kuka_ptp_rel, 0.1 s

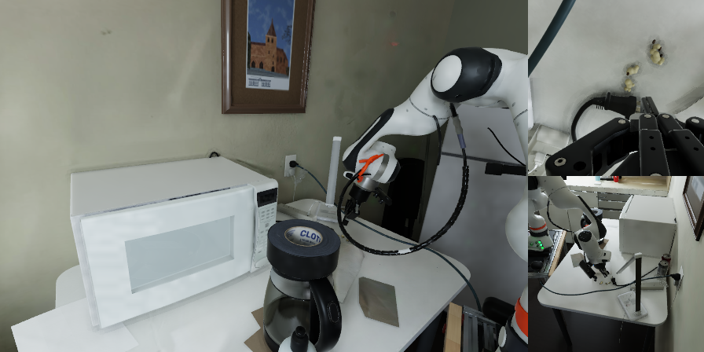R joints -47 34 3 -110 27 146 -98, 491 -411 73, 24 16 -96, -51 86 1, 0. Camera 191 545 551, 58 -76 -30, -79 -61 4

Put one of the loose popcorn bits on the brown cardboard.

PTP_REL {A1 -0.01, A2 -0.02, A3 0.03, A4 -0.05, A5 0.00, A6 0.04, A7 -0.01}
GRIP(0.0)
